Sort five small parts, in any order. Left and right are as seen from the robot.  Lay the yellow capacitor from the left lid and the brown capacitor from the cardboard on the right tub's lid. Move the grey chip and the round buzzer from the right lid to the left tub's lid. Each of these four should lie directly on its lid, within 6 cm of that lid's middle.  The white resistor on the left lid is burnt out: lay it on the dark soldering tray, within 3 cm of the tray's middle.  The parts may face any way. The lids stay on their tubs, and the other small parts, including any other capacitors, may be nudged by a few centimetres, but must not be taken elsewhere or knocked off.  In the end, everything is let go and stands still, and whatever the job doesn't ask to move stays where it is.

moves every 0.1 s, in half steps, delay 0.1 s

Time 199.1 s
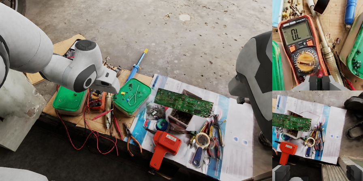C557 R587622318498600499599502483078e531548215 L456687368499600499598501483006e428551296

L459492494501444497500
L462492495501444497500
L462492495501444497500
L460492496503444497500
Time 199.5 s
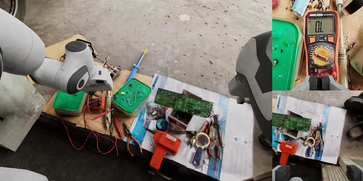C557 R587622318498600499599502483078e531548215 L448687367498600499599502511006e427550294

L460492496503444497500
L460492496501444497500
L460490496501444497500
L461490497501444497500
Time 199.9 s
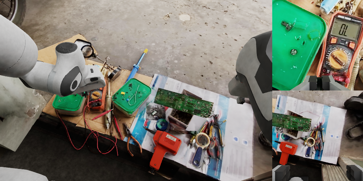C557 R587622318498600499599502483078e531548215 L441687365498600499592502538006e425549292

L459492498503444497500
L456494497503444497500
L452496496503444497500
L454498498501444497500
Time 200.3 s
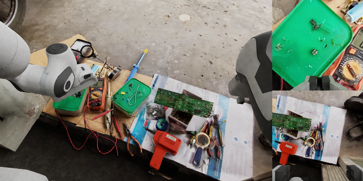C557 R587622318498600499599502483078e531548215 L433687364498600499578502563006e424549291

L457500499501442497500
L462508501503452497500
L468514501503462497500
L477516502501474497500
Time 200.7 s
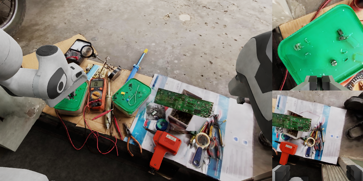C557 R587622318498600499599502483078e531548215 L426688362499600500560501580006e422548290

L487520505501484497500
L495524510501492497500
L499528513
L500530513
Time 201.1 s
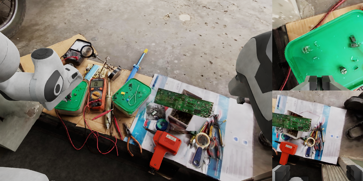C557 R587622318498600499599502483078e531548215 L423690361499600500555501583006e422549291

L501524515
L501524515
L502524516
L502524518
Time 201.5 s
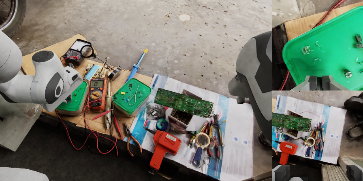C557 R587622318498600499599502483078e531548215 L423692361499600500555501584006e422550294

L504520518
L504516518
L503512520
L503508520
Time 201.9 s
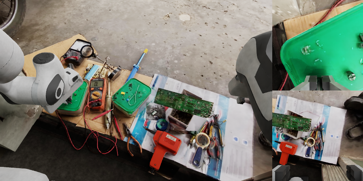C557 R587622318498600499599502483078e531548215 L423694360499600500555501584006e422551295

L503508520
L504508518
L504506516
L504506511
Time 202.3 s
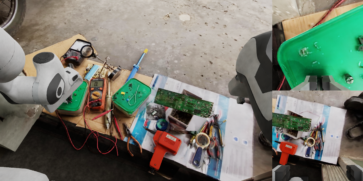C557 R587622318498600499599502483078e531548215 L423694362499600500553500585006e422551296

L504502505
hold
hold
L499496496
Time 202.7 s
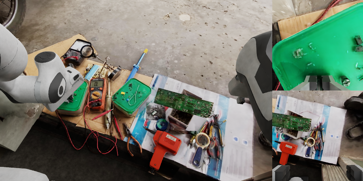C557 R587622318498600499599502483078e531548215 L423695363500600500555500584006e422552298

L499496496
L499496496
L499496496
L499496496
L499496496
L499496496
L499496498
L499496498500500500514
L501496497500500500508
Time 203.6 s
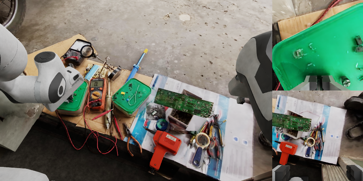C557 R587622318498600499599502483078e531548215 L423695363500600500554500584009e422552298

L500498496
L500498496
L500500496
hold
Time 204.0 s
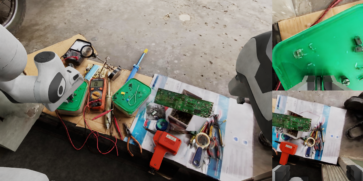C557 R587622318498600499599502483078e531548215 L423695363500600500554500584011e422552297

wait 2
L503480501
L505460502
L531450510498500501516
L557446517494502502516
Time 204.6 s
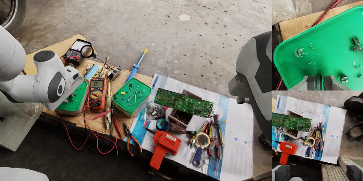C557 R587622318498600499599502483078e531548215 L424692363500600500555500584018e422550295

L572452523494500502509
L586470530492500503500
L592486536491498503500
L591498539489498504500
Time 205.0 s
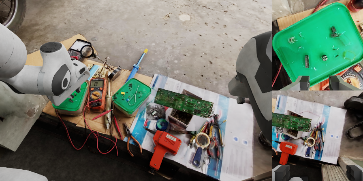C557 R587622318498600499599502483078e531548215 L435685365500600498557501582027e425549291

L592506543488498507500
L594512547488498507500
L593518549488498507500
L593520551488498507500
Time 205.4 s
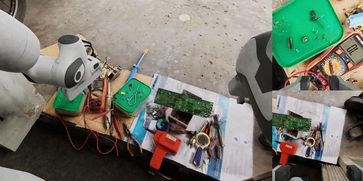C557 R587622318498600499599502483078e531548215 L449683369500600494558505581027e428550293

L592522554488498509500
L591520552488498509500
L592528554488498509500
L587534551488498509500
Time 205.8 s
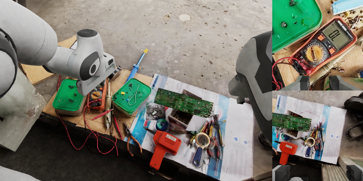C557 R587622318498600499599502483078e531548215 L462683374499599489559510580027e432553298

L577538548489498510500
L558550543493498509500
L543556535495498508500
L528558530496496508500
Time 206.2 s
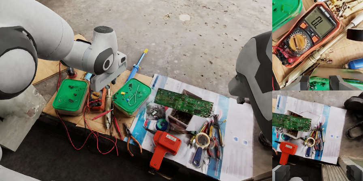C557 R587622318498600499599502483078e531548215 L473687377498599485560513579027e436557304

L518548525496496508500
L511544524499496509500
L508538521501496508500
L507538519501496508500
